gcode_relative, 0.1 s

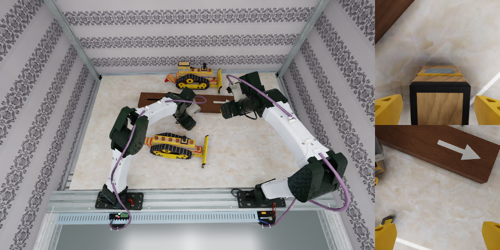R 341 -194 203, 48 17 -86, 34 -94 0, 77. L 385 16 23, 18 -19 -96, -75 -66 -1, 64. Camera -102 2 848, 49 1 -87, -1 -100 -1

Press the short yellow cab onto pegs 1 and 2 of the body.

T1 G91 G1 X0.0 Y0.0 Z0.0 A0.0 B0.0 C0.0 S77.5
T2 G91 G1 X-0.3 Y-0.2 Z0.6 A-0.1 B0.1 C-0.1 S65.1
